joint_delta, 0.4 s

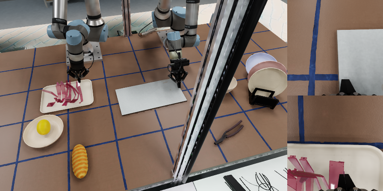R joints 69 -95 142 -141 -98 158, 356 -405 55, 0 -14 -99, -1 99 -14, 2. L joints -98 -117 -135 18 94 -7, 530 189 24, 57 0 -82, 0 -100 1, 0. Camera 1324 -241 918, -65 16 -75, 25 97 0

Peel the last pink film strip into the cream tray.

R500496497508500505534 L500540501454500500540
